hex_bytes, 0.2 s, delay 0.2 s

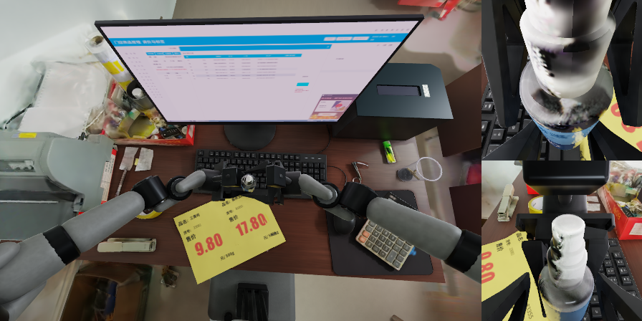R 3 504 77, -95 31 5, 5 0 100, 59. L 0 549 79, 87 50 -4, -6 1 -100, 37. Camera 650, -3 96 27, 100 3 0

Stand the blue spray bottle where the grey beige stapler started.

8017FE79F80080080046F7C480679B800800800FFF
